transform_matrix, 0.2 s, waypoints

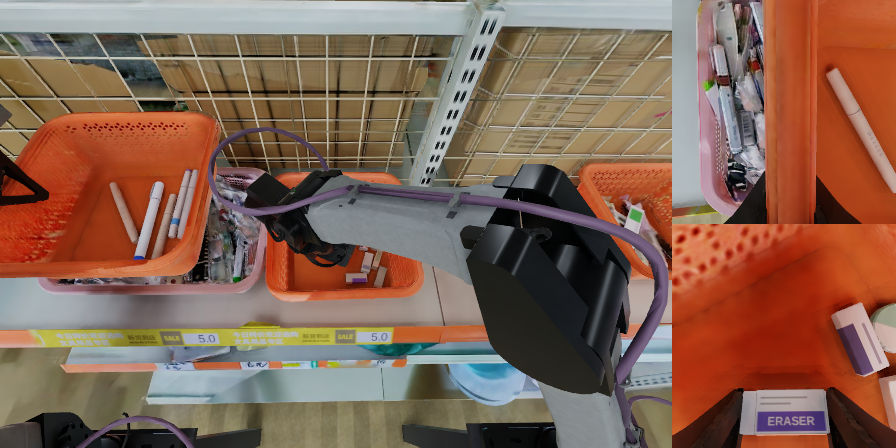R 341 -8 34, 43 -24 -87, -46 -89 2, 41. L 307 402 221, 36 -21 -91, 3 -97 23, 13. Camera 53 4 553, 53 -2 -85, -1 -100 1
right matrix: 0.781 -0.457 0.427 0.341 -0.390 -0.889 -0.238 -0.008 0.488 0.019 -0.873 0.034; gripper: 0.041
left matrix: 0.934 0.025 0.357 0.307 0.105 -0.973 -0.206 0.402 0.342 0.230 -0.911 0.221; gripper: 0.013

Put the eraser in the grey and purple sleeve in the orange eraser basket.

right matrix: 0.771 -0.464 0.436 0.341 -0.398 -0.886 -0.238 -0.008 0.497 0.010 -0.868 0.032; gripper: 0.055
left matrix: 0.933 0.026 0.358 0.308 0.108 -0.971 -0.211 0.402 0.342 0.236 -0.910 0.221; gripper: 0.000
